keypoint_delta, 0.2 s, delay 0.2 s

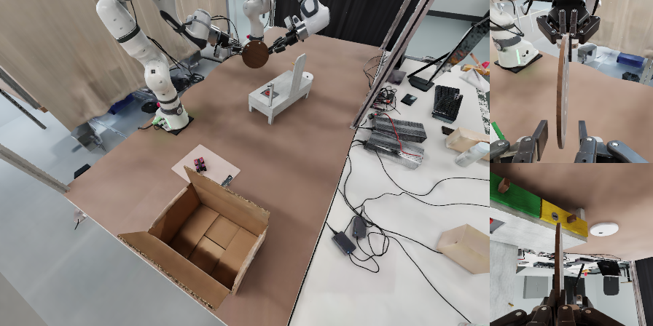R -8 563 1258, 91 42 1, -1 0 100, 6. L 147 571 1261, -86 51 0, -1 -2 100, 36. Camera 864, -1 81 58, 100 2 0

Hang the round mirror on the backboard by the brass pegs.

R500500500500500506500500494 L480508499499501499501499490
